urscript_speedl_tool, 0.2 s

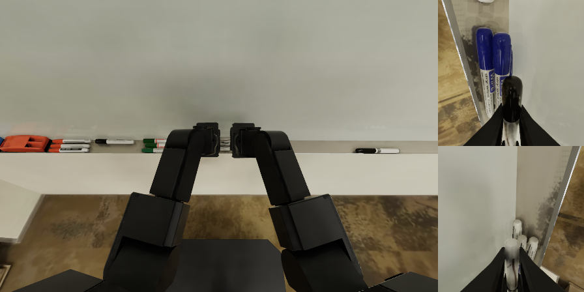R 58 556 343, -16 82 55, 0 56 -83, 17. L -21 563 348, 15 83 54, -1 -54 84, 17. Base. Camera 622, 0 87 50, 100 0 0

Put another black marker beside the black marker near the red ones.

speedl(in_tool([0.011, 0.005, 0.002, -0.01, 0.01, 0.00]), a=5) # right
rq_move(173) # right
speedl(in_tool([0.010, -0.002, 0.003, 0.00, 0.02, 0.01]), a=5) # left
rq_move(230) # left
set_base([0.000, 0.000, 0.00])
